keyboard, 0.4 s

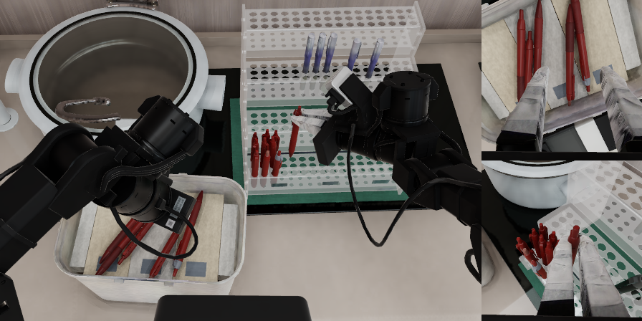R 100 654 473, -74 38 56, 61 1 79, 9. L -88 637 308, 17 94 30, 90 -3 -44, 45. Camera 854, 1 86 52, 100 -2 0

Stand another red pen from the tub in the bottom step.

R> a8 f8 w2 x9 L> a5 f44 s12 k6 j4 x28
